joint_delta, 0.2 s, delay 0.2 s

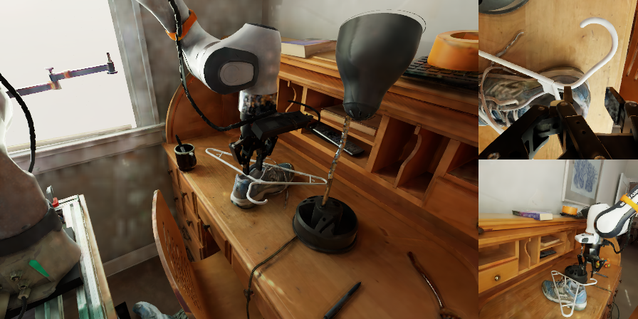R joints -8 9 0 -133 2 141 -99, 505 -77 161, -1 2 -100, -100 3 1, 34. Camera 152 -532 547, 48 70 -53, 83 -56 0

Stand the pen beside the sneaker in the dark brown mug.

R459473467464561528527499
